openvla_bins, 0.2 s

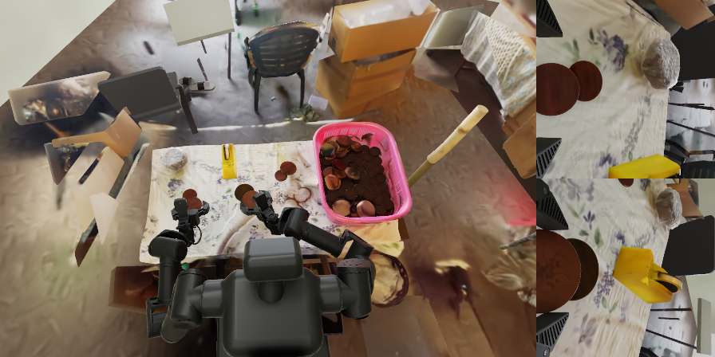R -84 89 1435, -47 -35 81, 83 -49 26, 94. L -357 118 1400, -18 -34 92, 98 -18 12, 107. Camera 1350, 0 -48 -88

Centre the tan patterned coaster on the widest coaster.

128 126 129 128 128 128 126 128 128 128 128 128 128 255
